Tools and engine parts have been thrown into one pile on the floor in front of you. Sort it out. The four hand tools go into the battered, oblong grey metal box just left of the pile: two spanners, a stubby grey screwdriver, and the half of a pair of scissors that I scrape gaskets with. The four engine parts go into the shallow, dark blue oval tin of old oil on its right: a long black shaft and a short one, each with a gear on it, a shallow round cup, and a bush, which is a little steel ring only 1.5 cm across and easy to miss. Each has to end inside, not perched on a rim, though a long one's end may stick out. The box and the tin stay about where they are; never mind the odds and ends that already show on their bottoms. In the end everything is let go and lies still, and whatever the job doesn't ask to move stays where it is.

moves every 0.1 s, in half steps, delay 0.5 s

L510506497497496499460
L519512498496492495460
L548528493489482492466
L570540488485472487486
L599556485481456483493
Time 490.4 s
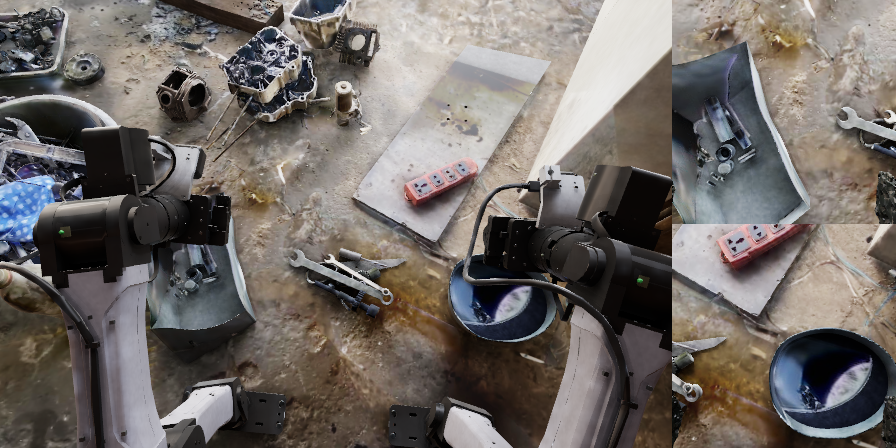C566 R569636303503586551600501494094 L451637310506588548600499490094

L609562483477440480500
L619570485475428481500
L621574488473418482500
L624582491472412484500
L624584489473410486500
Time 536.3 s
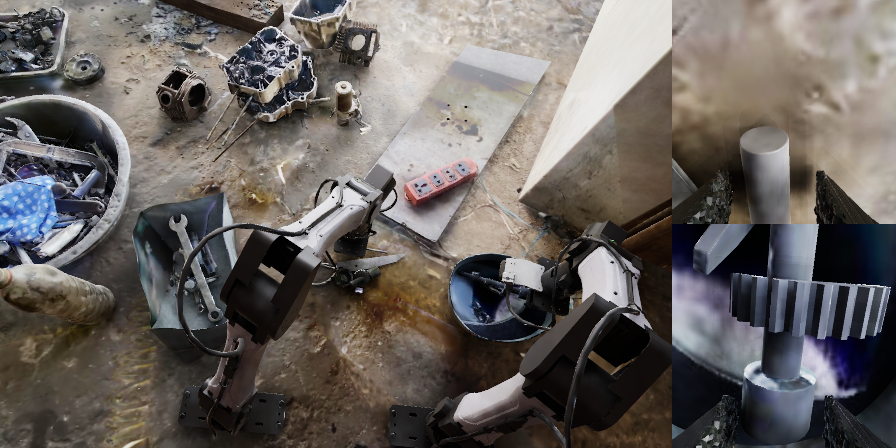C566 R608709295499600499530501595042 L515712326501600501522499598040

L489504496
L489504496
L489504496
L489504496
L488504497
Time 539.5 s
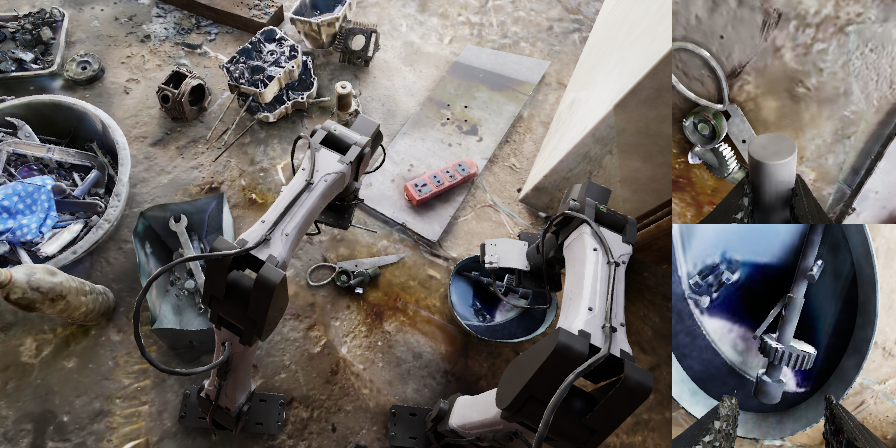C566 R585687301500600499503501600042 L501680328499600496531504595017

R352488516504468498500 L354472493515594495490
R373494522504474498500 L369474495516590497490
R390498525504478500500 L381474498517584498490
R418510520504486500500 L410480502518574500490
R436522520507492501500 L427488504519564502490
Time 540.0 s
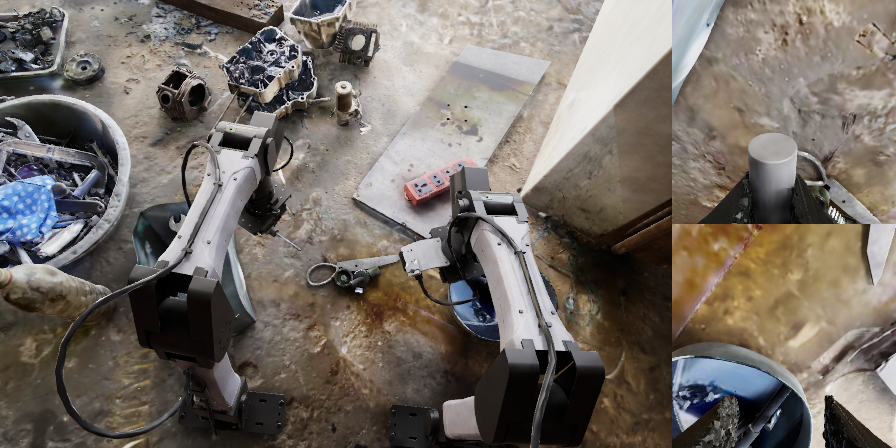C566 R551687304500600498469502595042 L465678321500600491564507577017

R459528520507496501500 L454504507519550502490
R471532518508500503500 L471516509517538503490
R483526511507502501500 L486512513518526505490
R487520506504502500500 L494502521521518506490
R487508506505502502500 L495490522521512506490
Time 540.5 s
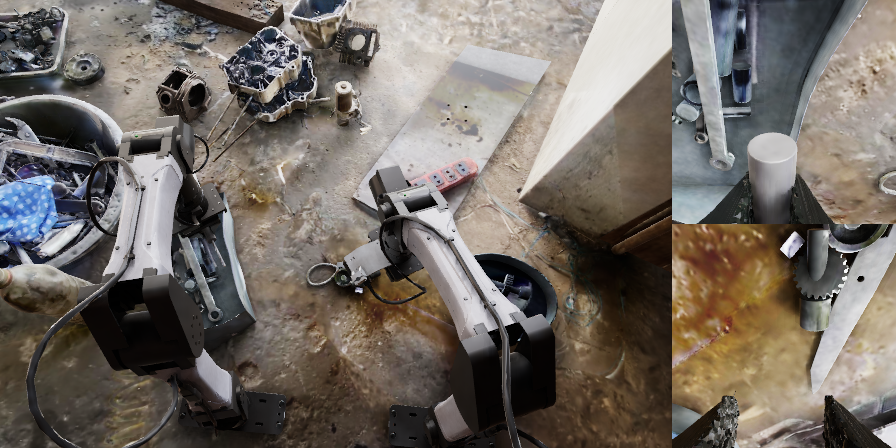C566 R530691306501600496451505587042 L440678318502600491588502547017

R488502508 L496482520519510506490
R490500503 L495478518518508505490
R490496503 L496476515518508505490
R491496500 L498476514516506506490
R491496500 L498476514516506506490
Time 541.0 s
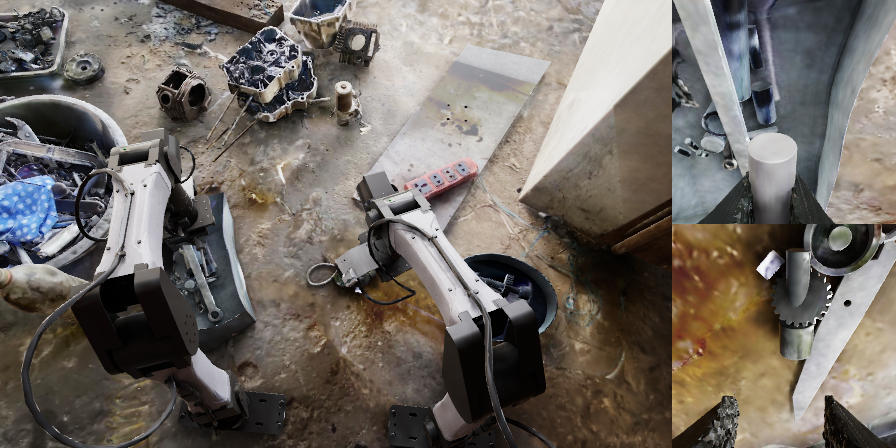C566 R528697308501600498450502587042 L437685317503600491593501536017

R491496500 L498476514516506506490
R491496500 L498476514516506506490
R491496500 L498476514516506506490
R491496500 L498476514516506506490
R491496500 L499478512515504504490
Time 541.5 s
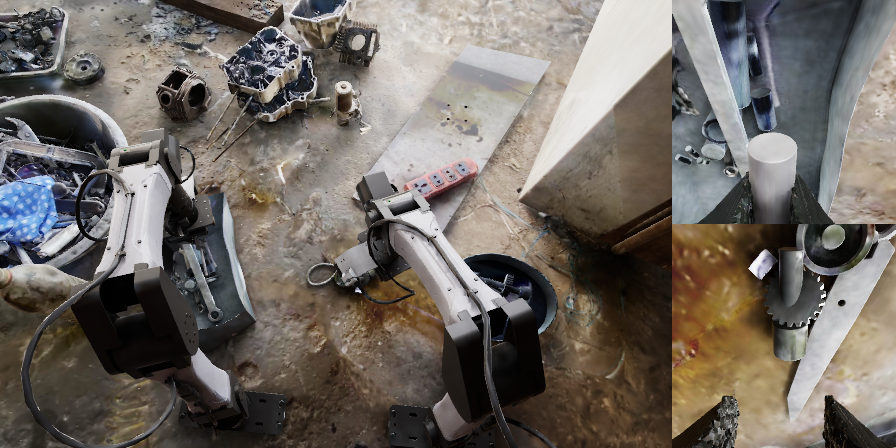C566 R528697308501600498450502587042 L436685317502600492594501535017

R494496501 L501482506511504504490
R496496502 L502492504505502502490
R496496502
R496496502
R496496502 L502502504
R496496502 L504502503
R496496502
